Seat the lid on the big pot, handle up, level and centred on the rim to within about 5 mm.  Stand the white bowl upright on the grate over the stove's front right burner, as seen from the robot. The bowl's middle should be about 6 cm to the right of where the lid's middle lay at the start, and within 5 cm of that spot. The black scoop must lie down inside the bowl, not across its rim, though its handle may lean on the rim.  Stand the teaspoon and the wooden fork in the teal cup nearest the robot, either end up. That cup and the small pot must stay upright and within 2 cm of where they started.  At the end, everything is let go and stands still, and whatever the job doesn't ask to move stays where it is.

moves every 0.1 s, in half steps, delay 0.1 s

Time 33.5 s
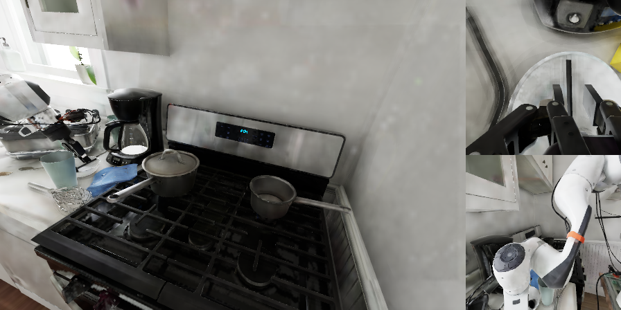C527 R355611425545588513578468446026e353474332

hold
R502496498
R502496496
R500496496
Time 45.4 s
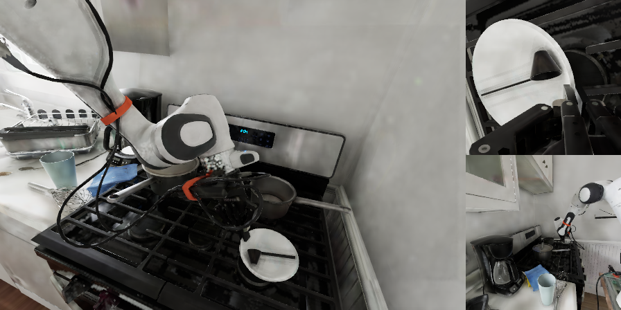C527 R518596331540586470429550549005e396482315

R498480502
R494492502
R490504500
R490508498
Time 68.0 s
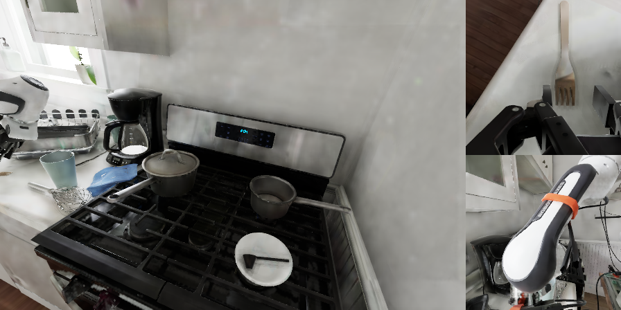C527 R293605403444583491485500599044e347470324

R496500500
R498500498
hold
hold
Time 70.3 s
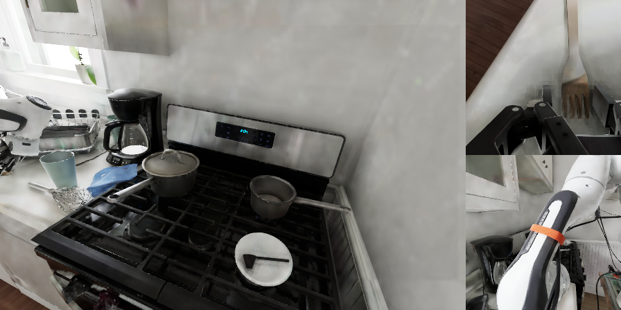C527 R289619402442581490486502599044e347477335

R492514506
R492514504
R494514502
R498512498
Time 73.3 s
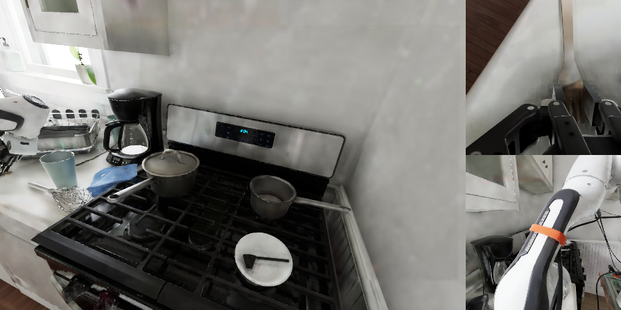C527 R288619403443582492486500599024e347477335

R506512498500500500476
R506512496
R506512496
R506512496
R506512496
R506512496
R506512496
R506512498
R506512496
R506512496
R506512496
R506512496
R506512496
R510492498
R514474498
R522446500498502498490
R530416500
R542404496498498494490
R552398488498494490490
R574390479500488480490
R594384469500484470490
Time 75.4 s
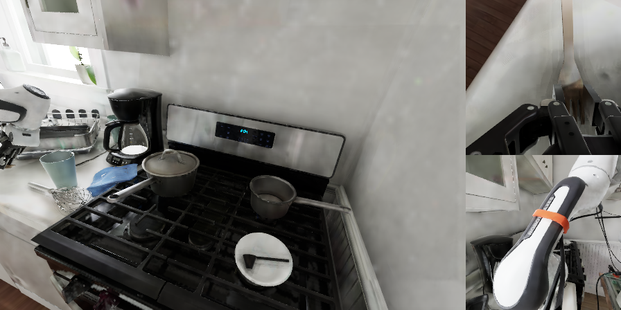C527 R292609406446584492484499599024e347472328

R612366463502482458490
R620350459504484448490
R622340457508486442490
R620336453512488436490
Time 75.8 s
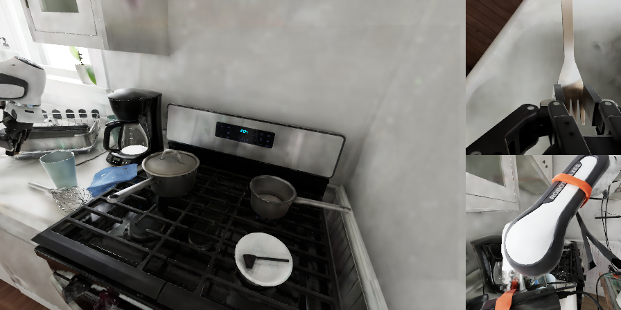C527 R306593407466594491473499596024e347466315

R618338453514488434490
R618342453517490432490
R620348453519492428490
R622352455521496426490
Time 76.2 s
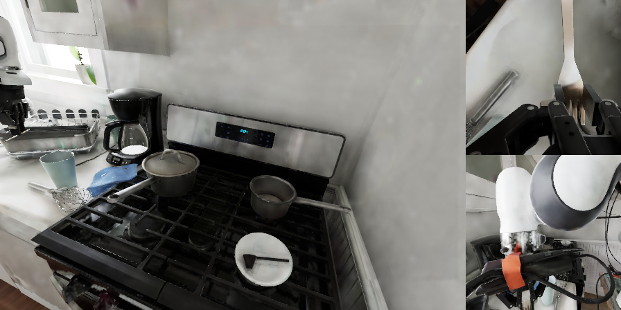C527 R320571406497600500464499593024e345461297

R628364453525498424490
R638372451527500422490
R654392441529504420490
R664410433529508420490
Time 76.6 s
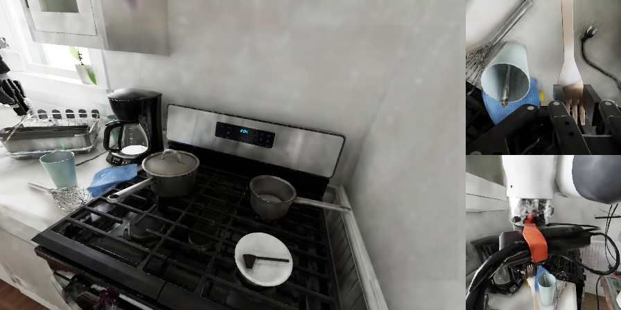C527 R334553405531594514459499591024e342461283

R663436425527512426490
R655456423525516430490
R629470429520516444490
R604480439516514456490
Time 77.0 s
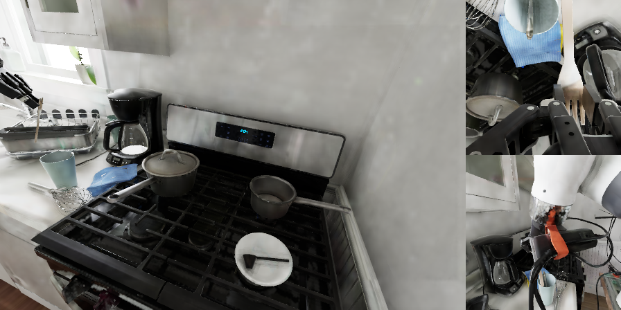C527 R350548400556580523461501592024e339462272

R576480453512512472490
R558480466508510480490
R546478474508508486490
R542478478506508488490
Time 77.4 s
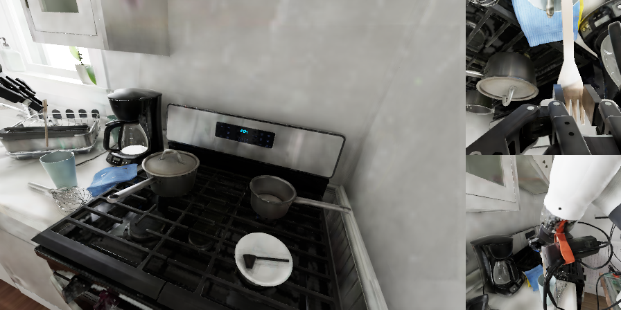C527 R356548396564573524463502593024e336463267

R540480478506508488490
R540482478506508488490
R534484480504506490490
R522488484502504492490
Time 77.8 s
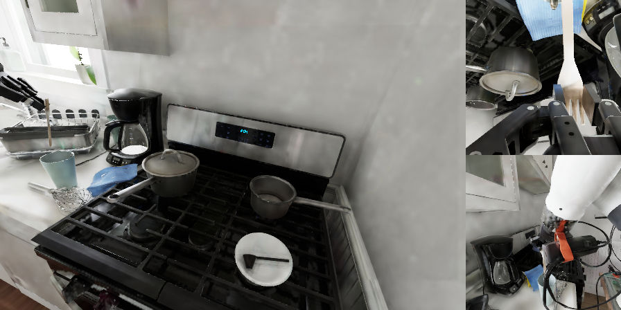C527 R360546394567570524465501594024e335464265

R510492490
R502496494
hold
hold
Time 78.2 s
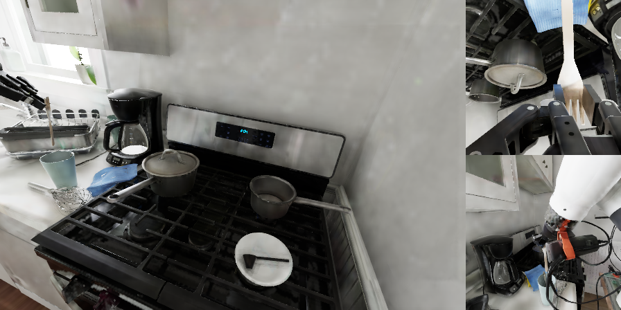C527 R361545393569568525466501594024e334465263

hold
hold
R498502504
R498502504
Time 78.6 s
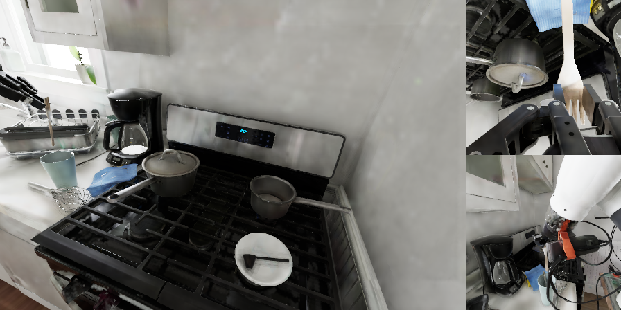C527 R361545392569568524466501594024e334465263

R498502504
R496502504
R496500504
R496500504
R498498504
R498498504
hold
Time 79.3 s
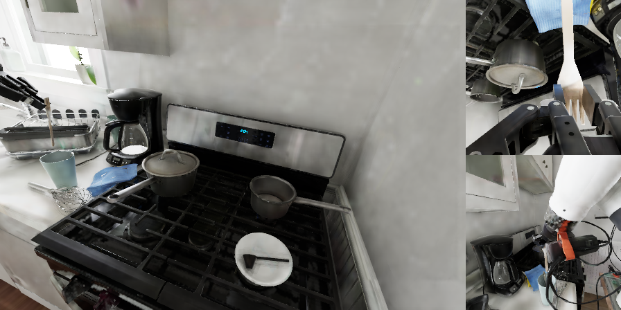C527 R361545393569568524466501594024e334465264

hold
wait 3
R500518502
R500538508
R498574514
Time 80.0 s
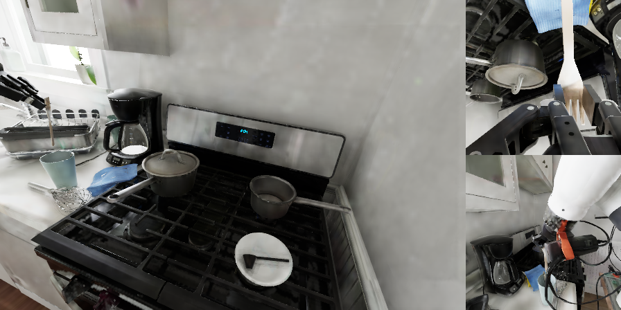C527 R361546393569569523466502594024e335464266

R496608520
R496636518
R498650512
R498644506
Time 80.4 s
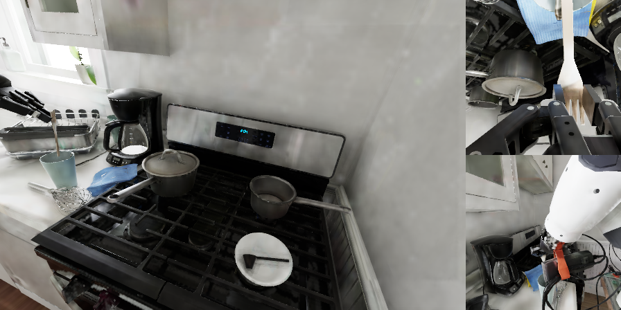C527 R361558395570568523467502594024e335462274

R498634504
R496608502502498506490
R496586502502498506490
R496568500502498506490
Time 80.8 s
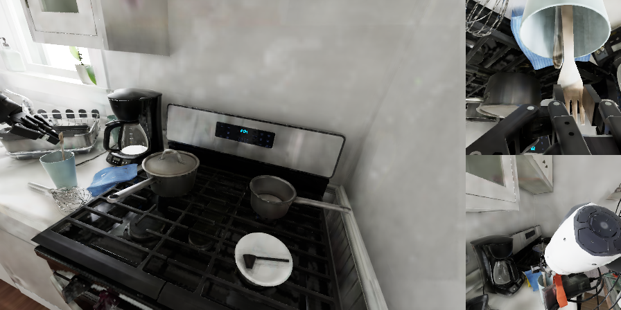C527 R361577396570568523467503594024e338461288

R496556500
R496538498
R498526498
R498514500502498504517
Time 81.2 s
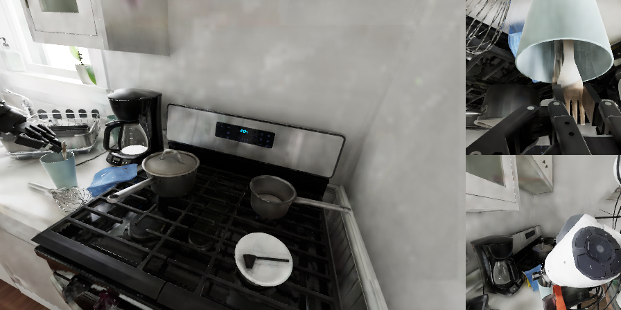C527 R360583396570568523467503594024e340461293

R498508500504498504517
R498508500504498504517
R498508500502498504509
R500506498
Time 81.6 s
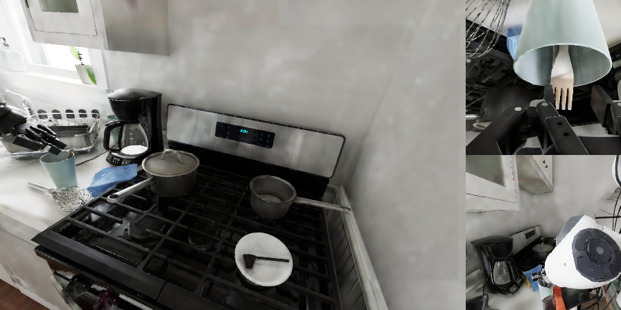C527 R360584396569569523467501594041e340461294

R502506494
R502504494
R502502494
R502498496
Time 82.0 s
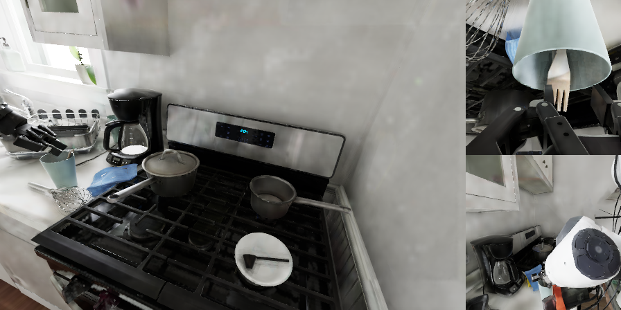C527 R360585396568569523466501594041e340461294

R500496498
R500494500
R500494500
R502494500
R502496498
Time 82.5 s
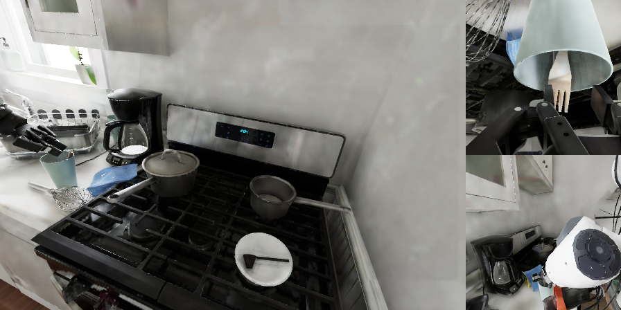C527 R360585396568569524466501594041e340461293

hold
hold
hold
hold
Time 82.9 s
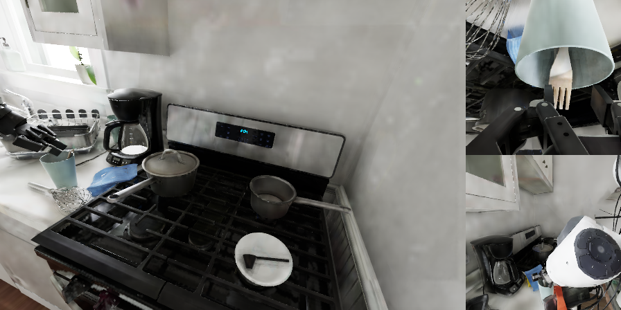C527 R360584396568569524466501594041e339461292

hold
R492486498
R486472496
R478442492
R468414488
R470396488498498498540
R478386488498500496540
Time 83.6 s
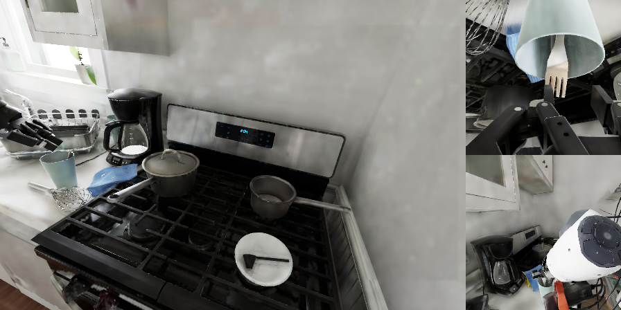C527 R357576395568569525466499594044e336461285

R490404490498500496540
R496426490496502498533
R500458492494502500524
R500480492492502502514
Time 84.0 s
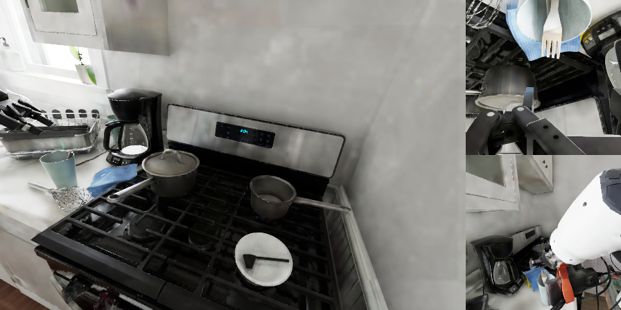C527 R356564395569567527465498594083e333462275

R498494494492502502500
R498498494492502502500
R496500494492502502500
R496500494492502502500
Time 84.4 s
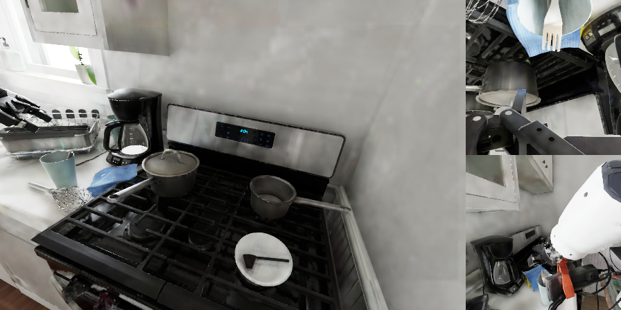C527 R356563395569567527465498594088e333463273

R496498496492502502500
R496498500494502502500
R496500502
R496502504
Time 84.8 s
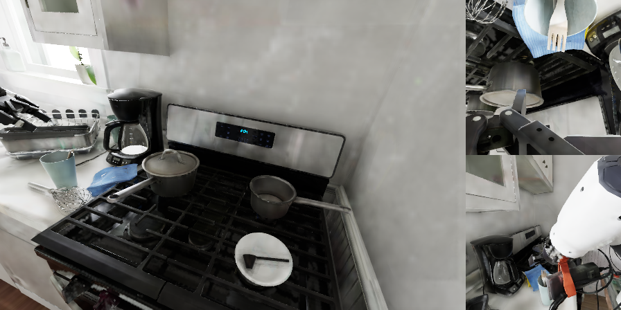C527 R356562394569568525466500594088e334463273

R498506504
R498504502
hold
hold
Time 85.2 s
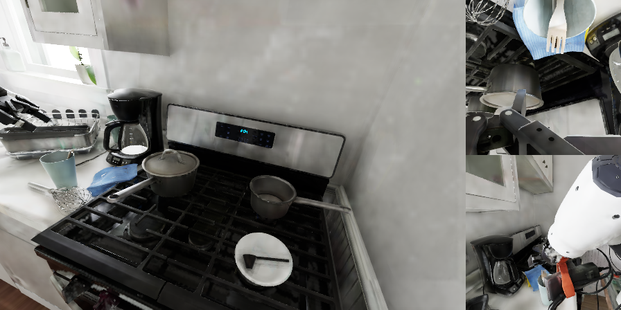C527 R355563394568569524466501594088e334462275

hold
hold
hold
hold
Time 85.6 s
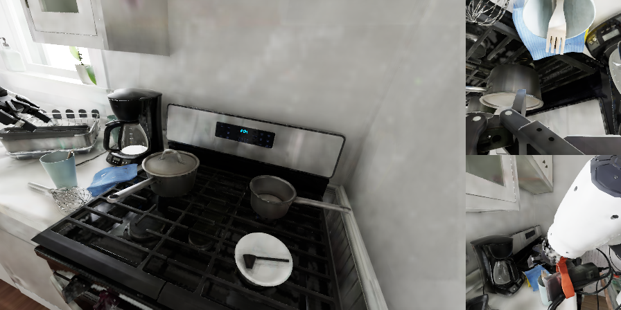C527 R355563394568569524466501594088e334462275

hold
hold
hold
hold
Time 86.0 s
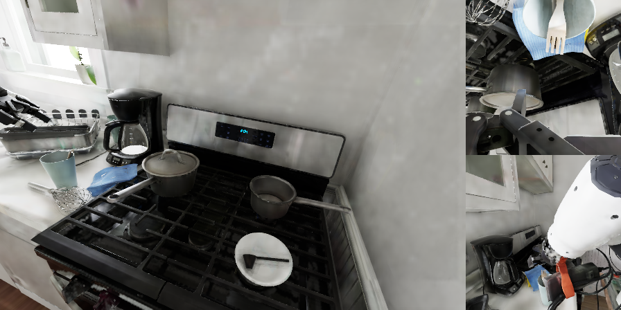C527 R355563394568569524466501594088e334462275

hold
hold
hold
hold
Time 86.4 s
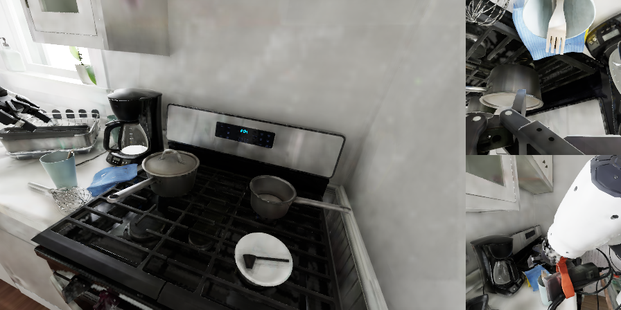C527 R355563394568569524466501594088e334462275

done
